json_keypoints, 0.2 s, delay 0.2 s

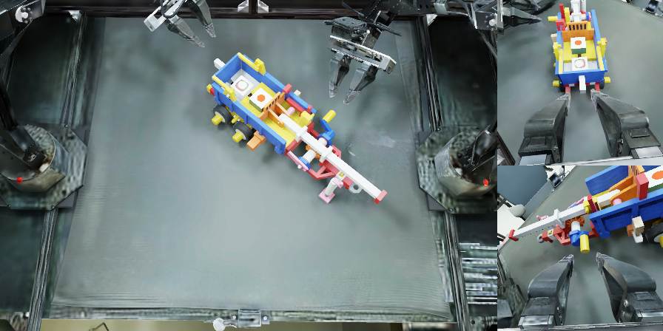R 130 -187 121, -78 43 -46, 61 68 -40, 29. L 238 99 167, -55 -64 -54, -74 67 -4, 27. Camera -362 5 993, 35 0 -93, 1 -100 0
{"right": {"points": [223.4, -238.5, 175.5, 115.0, -203.3, 130.7, 145.0, -170.1, 110.9]}, "left": {"points": [304.1, 176.5, 231.8, 220.9, 115.1, 166.4, 256.1, 83.6, 168.3]}}

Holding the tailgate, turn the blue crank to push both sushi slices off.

{"right": {"points": [223.6, -238.5, 175.6, 114.8, -203.6, 131.0, 145.4, -169.7, 110.9]}, "left": {"points": [303.6, 178.6, 209.5, 217.5, 116.2, 149.1, 252.4, 85.2, 149.5]}}
